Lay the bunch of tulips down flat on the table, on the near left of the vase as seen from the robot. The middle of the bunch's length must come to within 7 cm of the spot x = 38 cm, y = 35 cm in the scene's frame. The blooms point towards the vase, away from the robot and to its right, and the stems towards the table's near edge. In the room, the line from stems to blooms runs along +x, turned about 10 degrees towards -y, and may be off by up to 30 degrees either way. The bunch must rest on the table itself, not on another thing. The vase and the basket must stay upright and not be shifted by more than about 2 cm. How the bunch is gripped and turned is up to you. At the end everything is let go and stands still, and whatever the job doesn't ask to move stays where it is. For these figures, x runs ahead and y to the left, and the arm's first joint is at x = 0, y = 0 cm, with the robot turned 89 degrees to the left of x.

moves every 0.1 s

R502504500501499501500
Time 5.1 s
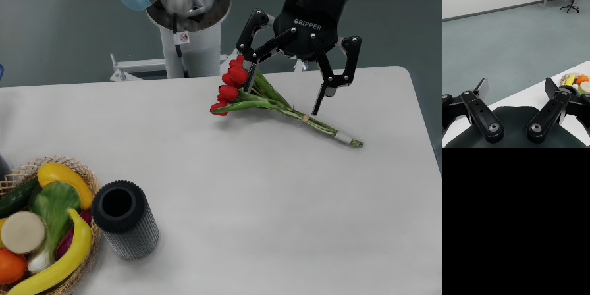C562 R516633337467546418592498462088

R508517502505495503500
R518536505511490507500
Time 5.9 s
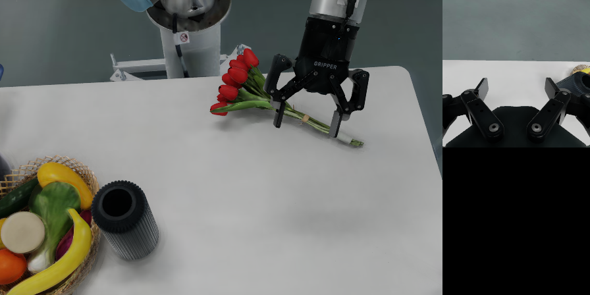C562 R531666345481569430597524498088

R539613556536463517500
R531590547529470513500
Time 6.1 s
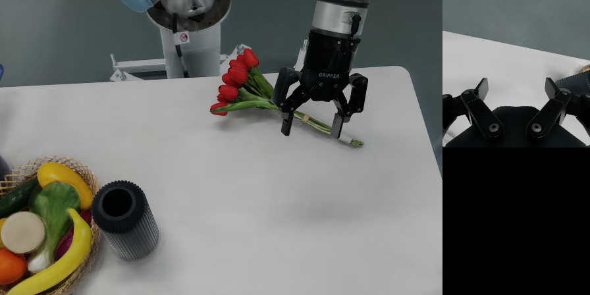C562 R536678350486577437594530515088

R531599560532465513500
R529603572535462512500
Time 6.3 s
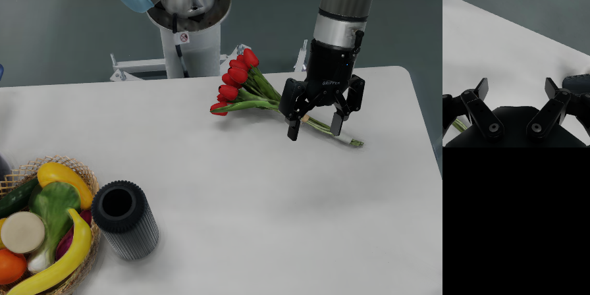C562 R539690357490584446589532532088

R522582560528469509500
R520586571531466508500
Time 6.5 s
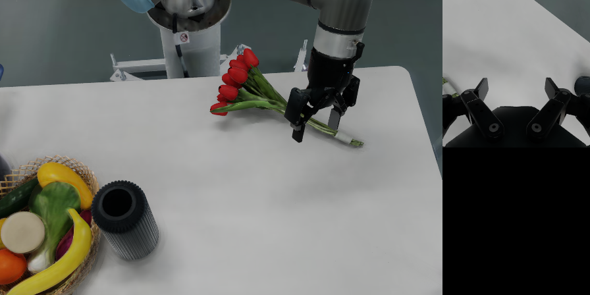C562 R542699363492589454584531546088

R517584578532464507500
R515584585533462505500
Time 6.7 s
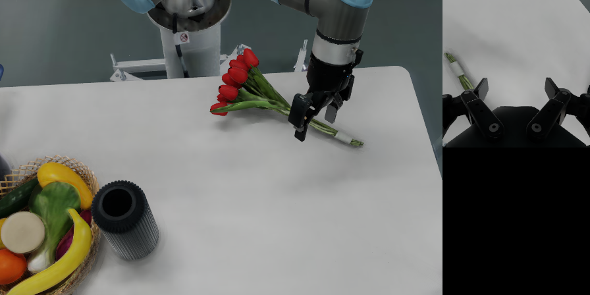C562 R545711373496594468573525563088

R513579588533462504500
R509568583530466502500
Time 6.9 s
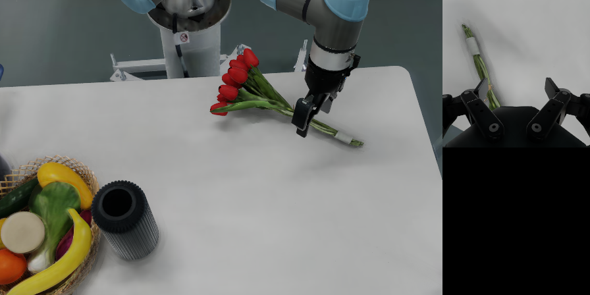C562 R547721384498598481561517577088

R506554571525472501500
R503539554519480500500
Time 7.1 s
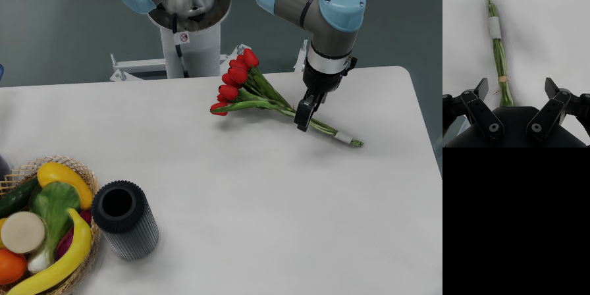C562 R547727391499599489553510584088

R502524535512487500500
R501514521507492500500
